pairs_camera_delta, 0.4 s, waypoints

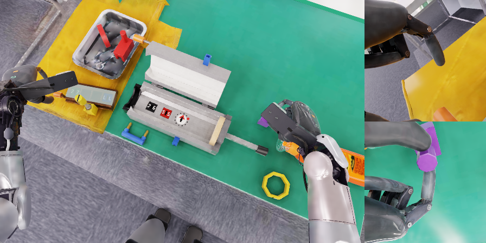R 268 -22 695, -52 -11 85, 49 -85 19, 18, tips 44 123 88, 49 121 144, 32 95 72, 10 104 72, -13 111 70. L -439 -111 756, -3 22 97, 36 91 -20, 65, tips 47 -107 134, 47 -150 153, 18 -97 70, -3 -104 71, -18 -108 68. Camera 759, 0 -28 -96

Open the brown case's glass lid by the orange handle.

R: position x=-33 y=+34 z=-66 rotation rx=+0.0 ry=-1.2 rz=-2.2 grip=-9 thumb thumb_x=+0 thumb_y=+0 thumb_z=+0 | L: position x=+3 y=+8 z=+29 rotation rx=-0.3 ry=+0.3 rz=+0.0 grip=+4 thumb thumb_x=+0 thumb_y=+0 thumb_z=+0 index index_x=+0 index_y=+0 index_z=+0
